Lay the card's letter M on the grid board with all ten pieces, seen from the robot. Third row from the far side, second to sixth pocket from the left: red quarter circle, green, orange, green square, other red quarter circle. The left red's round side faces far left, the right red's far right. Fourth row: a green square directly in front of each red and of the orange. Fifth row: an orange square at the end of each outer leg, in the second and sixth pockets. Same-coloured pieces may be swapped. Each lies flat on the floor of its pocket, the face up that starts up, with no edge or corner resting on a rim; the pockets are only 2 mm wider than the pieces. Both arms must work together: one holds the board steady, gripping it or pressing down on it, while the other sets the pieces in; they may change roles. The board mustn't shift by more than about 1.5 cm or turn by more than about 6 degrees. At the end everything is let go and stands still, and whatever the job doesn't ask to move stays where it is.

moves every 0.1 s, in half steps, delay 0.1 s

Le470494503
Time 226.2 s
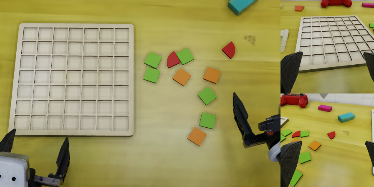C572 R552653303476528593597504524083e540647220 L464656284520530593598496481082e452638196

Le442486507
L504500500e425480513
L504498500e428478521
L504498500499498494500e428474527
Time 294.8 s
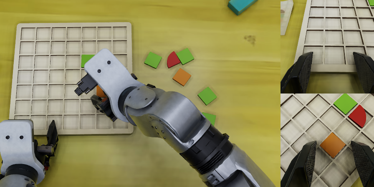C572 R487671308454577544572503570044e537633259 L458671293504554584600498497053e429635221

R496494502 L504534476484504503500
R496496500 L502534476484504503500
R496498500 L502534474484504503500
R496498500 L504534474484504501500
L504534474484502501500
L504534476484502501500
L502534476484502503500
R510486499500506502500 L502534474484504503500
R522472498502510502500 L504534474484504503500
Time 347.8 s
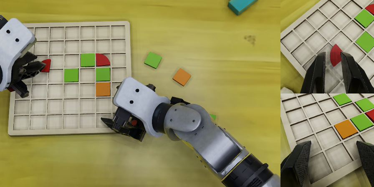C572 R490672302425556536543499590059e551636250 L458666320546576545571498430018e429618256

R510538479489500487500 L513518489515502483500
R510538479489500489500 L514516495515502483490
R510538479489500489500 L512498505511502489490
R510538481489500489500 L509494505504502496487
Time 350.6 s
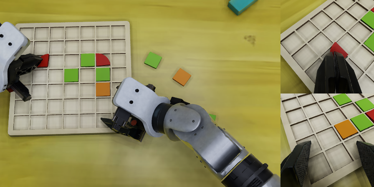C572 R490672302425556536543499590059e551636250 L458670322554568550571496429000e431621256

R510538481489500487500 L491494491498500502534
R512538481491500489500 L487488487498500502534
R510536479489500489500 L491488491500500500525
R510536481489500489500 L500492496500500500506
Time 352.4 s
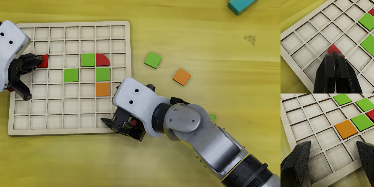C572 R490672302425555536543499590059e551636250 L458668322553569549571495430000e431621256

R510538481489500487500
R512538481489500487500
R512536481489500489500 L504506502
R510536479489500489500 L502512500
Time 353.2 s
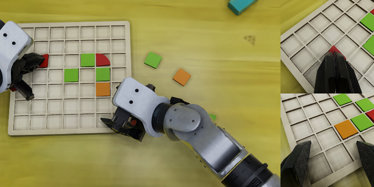C572 R490672302425556536543499590059e551636250 L459669323553568551571497429000e432622257

R512538481489500487500 L495510492
R510536479489500489500 L493510491
R510536479489500489500 L491510489
R510536481489500489500 L489510489
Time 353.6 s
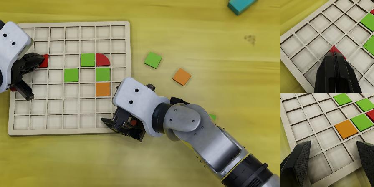C572 R490672302425556536543499590059e551636250 L459669322553568551571498429000e431622256

R512538481489500487500 L489510487
R512536481489500487500 L491506491
R510536481489500489500 L491506491
R510536479489500489500 L493508493
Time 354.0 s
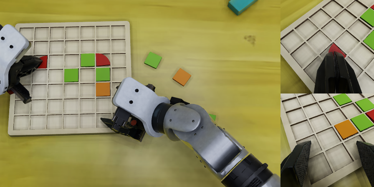C572 R490672302425556536543499590059e551636250 L458670321553568550571498429000e431622256

R510536481491500489500 L493502495
R512536481491500487500 L493498495
R510538479489500487500 L491490495496498500534
R510538481489500487500 L490484495496500498534
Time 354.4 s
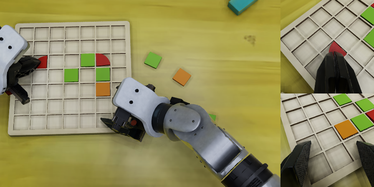C572 R490672302425555536543499590059e551636250 L457670321552569550571498429004e430621255

R512538481489500487500 L492486497498500498525
R512536481489500487500 L498490500500500496506
R510536481489500487500 L502494502
R512538479489500487500 L502496502
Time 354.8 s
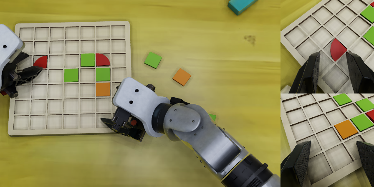C572 R490672302425556536543499590059e551636250 L456668320552570549570497429033e429620255

R512538481489500487500 L500496502
R512538481489500489500 L500496502
R512538481489500487500
R510536481489500489500 L500496502
R512536481489500487500
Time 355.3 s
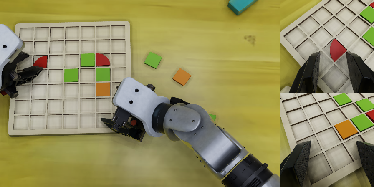C572 R490672302425556536543499590059e551636250 L456668320552569549570497429033e429620255

R512536481489500487500 L500496502
R512538481489500487500
R512538481489500487500
R512538481489500487500
R512536481489500489500
R512536481491500489500
R512536481491500487500
R505514491491500487500
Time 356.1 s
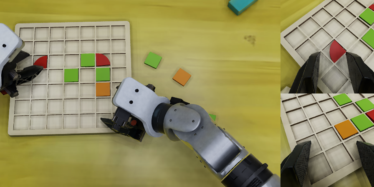C572 R490672302425555536543499590059e551636250 L456668320553569549571496429033e429620255

R500492502489500487500
R502480500489500489500 L516486499
R500468500493500495500 L534474497502498500500
R503458492 L562472492502498498500
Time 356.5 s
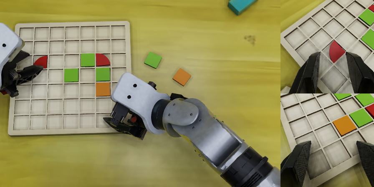C572 R492672302430563533544502590059e552635252 L457666320552569550571497430033e429620255

R509456487 L579476491504496496500
R513462487504498502500 L575486489
R522466478504500504500 L579490487502498498500
R536470471505502506500 L581494487504496498500
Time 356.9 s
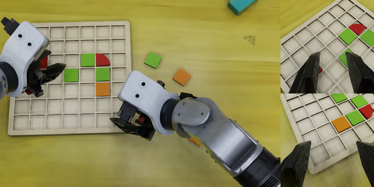C572 R496666300430563534545502590059e557633249 L470663319552567552573497432033e430621255

R545470468505502506500 L587492486504496496500
R545468468507500505500 L585494486504496496500
R547468466507500507500 L583498487504496498500
R547470466507500507500 L581498489506496497500
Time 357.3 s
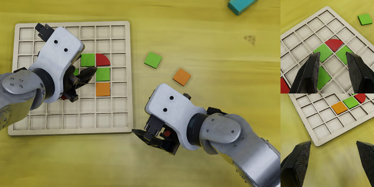C572 R507664293431563536548502588059e565630241 L484663317552565555575496434033e435625257

R549472467507500507500 L585498488506498497500
R551474467509502507500 L583498488506496497500
R551476467509502507500 L583500488
R551474469509502509500 L585506486504498498500
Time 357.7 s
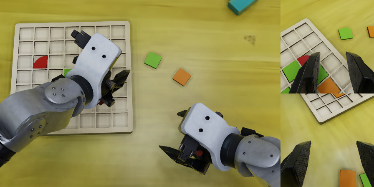C572 R518663285431561538550503586059e572625229 L499662315552562559577496436033e443630259

R552474473509500507500 L583508487504498500500
R542478480509500507500 L565510490506498499500
R539482484509502505500 L554508495508498501500
R535488487508502503500 L550508496508498501500
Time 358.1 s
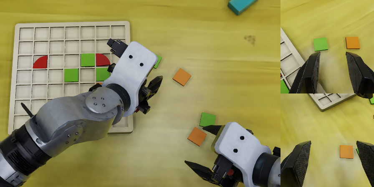C572 R526661281429558540551503586059e575620221 L510664314552561560578495437033e451633261

R535490487506502503500 L550508494506498501500
R522492494 L534502495
R520494494 L526504496
R515496493 L528504496
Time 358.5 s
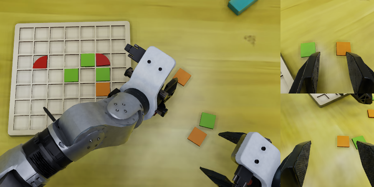C572 R532660278429556543552502585059e576617216 L516665313550560562580496439033e457635261

R519500490 L532504495
R515498493 L528502496
R513500493 L524502494
R511500493 L522504494
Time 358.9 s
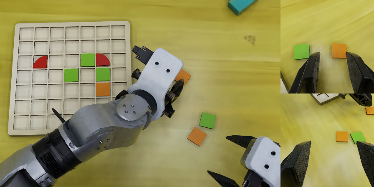C572 R535660276429555543552502585059e576616214 L519667313550560562580496440033e460635261

R513500493 L522506494504504500500
R513500493 L522508494
R510500495 L518502494504504502500
R504500498 L515500493504504502500
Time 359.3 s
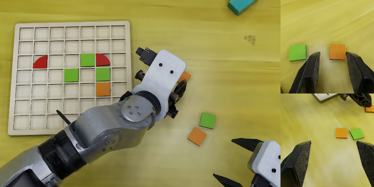C572 R537659275429555543552501585059e576615213 L520669313549560563580496440033e461636260

L513498493504504502500
L513496493504504500500
L513496493504504500500
L511496493504504500500
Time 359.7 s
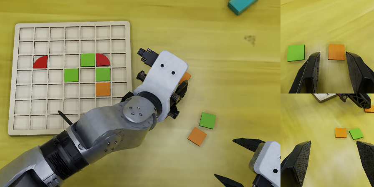C572 R537659275429555543552501585059e576615213 L521668313550560563580496440033e462636260

L511498493504504502500
L511498491504506502500
L513498491502506502500
L513498491
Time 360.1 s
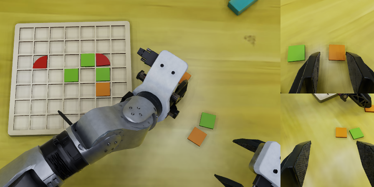C572 R537659275429555543552501585059e576615213 L520669313549560563580497440033e462636260

L513496491
L513496493
L513496493
L513494493
L513494493
L513494493
L513494493
L513494493
L513494493
L511494493
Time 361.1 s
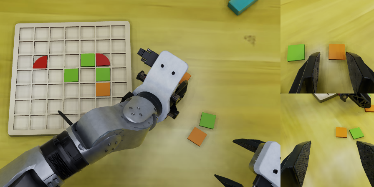C572 R537659275429555543552501585059e576615213 L521669313550560563580497440033e462636260

L510496495
L506498497
hold
hold
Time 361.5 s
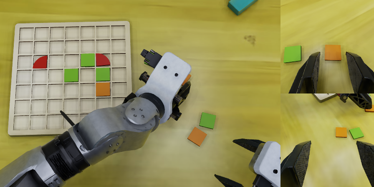C572 R537659275429555543552501585059e576615213 L522668312550559563579497439033e462636260

hold
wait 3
L500514500
L498530498
L496532498
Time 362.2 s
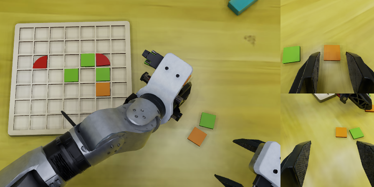C572 R537659275429555543552501585059e576615213 L522670312551559563579498438033e462636260

L494530497
L498516498
L498512496
L498508496500500498484
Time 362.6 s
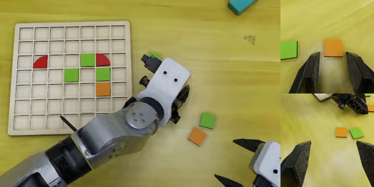C572 R537659275429555543552501585059e576615213 L522673312550559563579498438033e463637259

L498506496500500500484
L498506496500500500490
L498506496498500500494
L498506496498500500494
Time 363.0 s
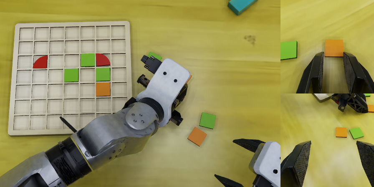C572 R537659275429555543552501585059e576615213 L522673312551558564579498438023e462637259

L498506496498500500494
L498498496498500500504
L498490496
L498480496
L498470500
L484464497496494498500
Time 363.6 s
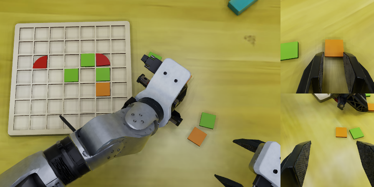C572 R537659275429555543552501585059e576615213 L522670312551558563578499438023e461637259

L467462495496490498500
R485502509 L445466491494484497500
R469504517 L430474486490478497500
R465506517 L439480487490478495500
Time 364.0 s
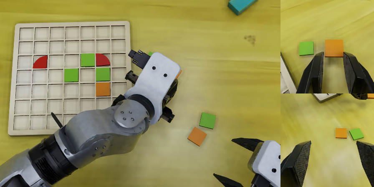C572 R535659277429555543552501585059e576616214 L513665311545560566584499445023e457637258

R455510518496498498500 L437482488491478495500
R446512527496496496500 L429486488491476495500
R440512527496496496500 L423488489492474497500
R436516528496496496500 L425490489490474495500
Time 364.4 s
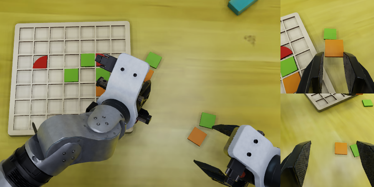C572 R526660283428555542551500586059e575621221 L501662310536562570591495458023e450639254

R432520528493494495500 L421492487490474495500
R432520530493494495500 L423494487491476495500
R434524528493494493500 L423496489491476495500
R436526530493496493500 L421498489491474495500
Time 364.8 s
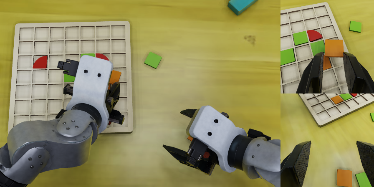C572 R514662289427557539548501588059e570627232 L488661308526565571596492472024e444639249

R441522531495496494500 L423502489491476495500
R441524531495496494500 L423502487491476495500
R439524534497496492500 L421504489491474493500
R452516526497496494500 L439504491493480495500
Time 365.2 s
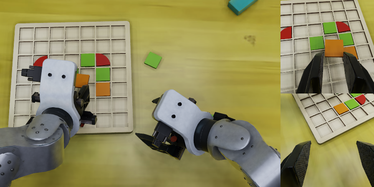C572 R502665295427559535545502589059e563632242 L474662306516568571599490487024e439639244

R456518526497496494500 L443508491495480494500
R454520528499496494500 L439510491495480494500
R449518531 L439516489493482495500
R460522526 L447516493495488494500
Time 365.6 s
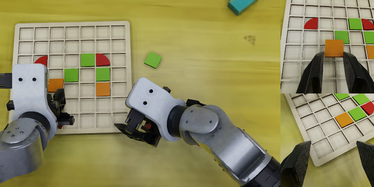C572 R494668299428562533543502590059e556634249 L464663305509570571599488498024e435638240

R472518519 L463522495498494496500
R477512516 L470524497
R487510509 L480516500
R489506507 L484510497
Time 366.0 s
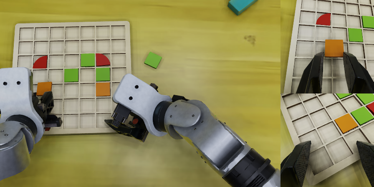C572 R491672301429562533544502590059e552635251 L461666305510570571599486500024e433638237

R494508501 L490506495
R498512496 L490508495
R501518492 L490506495
R503522490 L490506495
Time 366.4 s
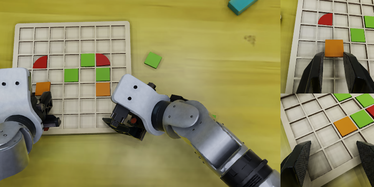C572 R490673302427560534543501590059e551636251 L461666305510570571599486500024e433638237

R505526488497498494500 L490506495
R507530485495498492500 L490506495
R509534483493500493500 L491506495
R510538481493500493500 L490506495
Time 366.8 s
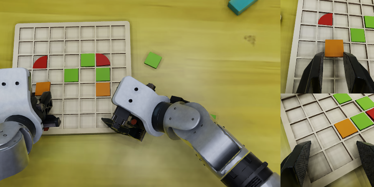C572 R490672302426557536543499590059e551636250 L461666305510570571599486500024e433638237

R510536481491500491500 L490506495
R510536481491500489500 L490506495
R510536481489500487500 L491506495
R510536481489500487500 L491506495
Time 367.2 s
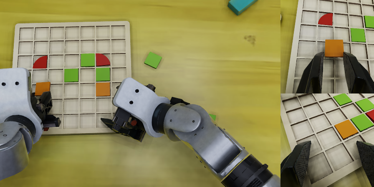C572 R490672302425555536543499590059e551637249 L460666305510570571599486500024e433638237

R510536481489500489500 L494504497
R510536481489500489500 L494502499
R512536481489500489500 L494502499
R512536481489500489500 L496502498
R513536483489500489500 L496502498
R513536483489500487500 L496502498
R513536483489500487500 L496502498
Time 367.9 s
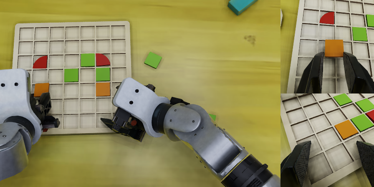C572 R490672302425555536542498591059e551637249 L460666305510570571599486500024e433637236

R512536481489502487500 L496502498
R512536481489502487500 L496502498
R512536481489500487500 L496502498
R512538481489500489500
R512538481489500489500
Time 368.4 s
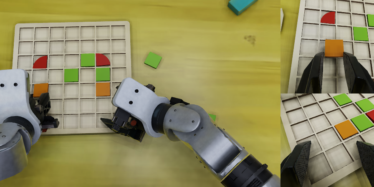C572 R490672302425555536543498590059e551637249 L460667305509570571599486501024e433637236

R513536483489500489500
R512536481489500487500
R512536481489500487500
R512536481489500487500 L496510500498498500500
R513538483489500487500 L492520503498496500500
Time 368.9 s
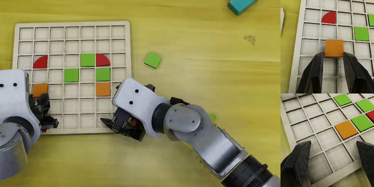C572 R490672302425555536543498590059e551637249 L459667305509570570599486502024e433637236

R513538483489500487500 L496518502
R512536481489500487500 L500514500
R512536481489502487500 L502512498
R512536481489500487500 L502510498
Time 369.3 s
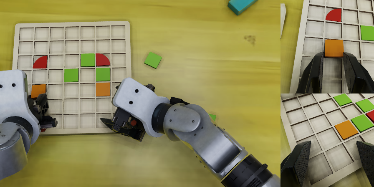C572 R489672302425555536542498591059e551637249 L458669305507571570599486504024e433638236

R514538481489500487500 L502508500
R512538481489500487500 L500504502
R513536483489500489500 L496504504
R512536481489500489500 L494504503
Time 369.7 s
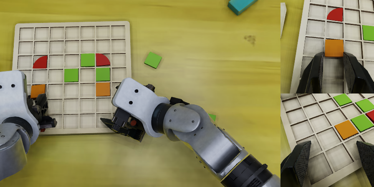C572 R489672302425555536543498590059e551637249 L458670305508570571599486503024e433638236

R513536483489500489500 L492504503
R512536481489500487500 L492504501
R512536481489500487500 L494504501
R513536483489502487500 L496500500498498504514
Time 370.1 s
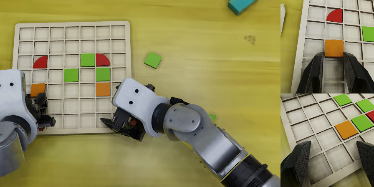C572 R489672302425555536542498591059e551637249 L458670306509570571599485502024e433637236

R512538481489502487500 L496498500498498504511
R512538481489500487500 L500496500498500502507
R512536481489500489500 L508492501
R512536481489500489500 L508492501
